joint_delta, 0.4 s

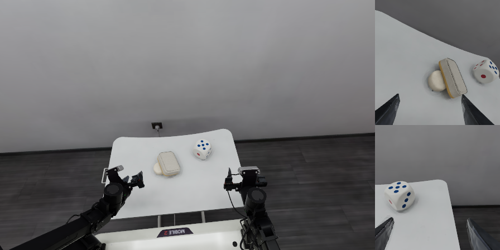R joints 7 3 0 -10 8 3, 242 -301 185, 97 -3 -25, -4 -100 -2, 83. L joints -39 56 13 16 -21 -41, 269 161 165, 85 -25 -46, -1 -88 47, 70. Camera -88 -61 952, 62 -4 -79, -9 -100 -2

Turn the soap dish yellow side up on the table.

L475669551573539359499
